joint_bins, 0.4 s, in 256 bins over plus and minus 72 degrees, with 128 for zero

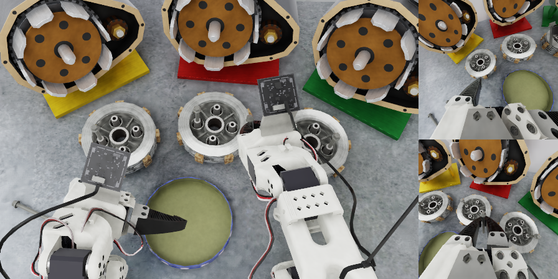R joints -16 -38 56 26 -87, 220 -74 94, 73 16 -67, 22 -98 1, 4. L joints -3 -105 77 70 -101, 143 105 94, 77 -4 -64, -20 -96 -17, 113. Camera -23 -2 567, 42 -1 -91, 2 -100 1

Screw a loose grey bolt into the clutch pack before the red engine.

128 128 130 127 128 0 128 128 128 128 128 255
